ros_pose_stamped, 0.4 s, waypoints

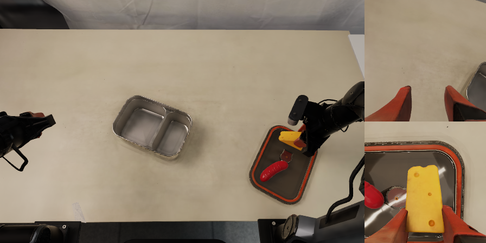R 260 -371 75, 4 18 -98, 86 -51 -6, 32. L 233 290 246, 69 1 -72, 21 -96 19, 33. Camera -16 -34 738, 45 0 -90, -1 -100 0
right_pose: {position: {x: 0.2596, y: -0.3711, z: 0.0754}, orientation: {x: -0.867, y: -0.490, z: -0.061, w: 0.067}}
right_gripper: {position: 0.0320}
left_pose: {position: {x: 0.2329, y: 0.2897, z: 0.2464}, orientation: {x: 0.918, y: 0.134, z: 0.369, w: 0.048}}
left_gripper: {position: 0.0328}

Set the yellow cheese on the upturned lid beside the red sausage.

right_pose: {position: {x: 0.2555, y: -0.3811, z: 0.0414}, orientation: {x: -0.861, y: -0.500, z: -0.082, w: 0.056}}
right_gripper: {position: 0.0000}
left_pose: {position: {x: 0.2337, y: 0.2898, z: 0.2465}, orientation: {x: 0.919, y: 0.134, z: 0.367, w: 0.050}}
left_gripper: {position: 0.0344}
